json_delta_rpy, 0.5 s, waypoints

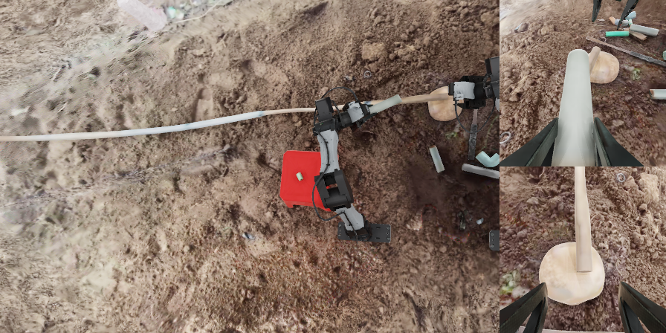R 499 -61 151, 12 69 -71, 98 2 19, 65. L 445 226 195, 40 -79 -46, -91 -41 -9, 31. Camera 23 -21 1811, 12 40 -91, 6 -91 -40

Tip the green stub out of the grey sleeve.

{"right": {"position": {"x": 0.1, "y": -0.2, "z": -0.1}, "rotation": {"roll": 0.0, "pitch": -0.1, "yaw": 0.0}, "grip": 0.67}, "left": {"position": {"x": 44.2, "y": -148.7, "z": -30.2}, "rotation": {"roll": 0.0, "pitch": -6.9, "yaw": -21.3}, "grip": 0.00}}
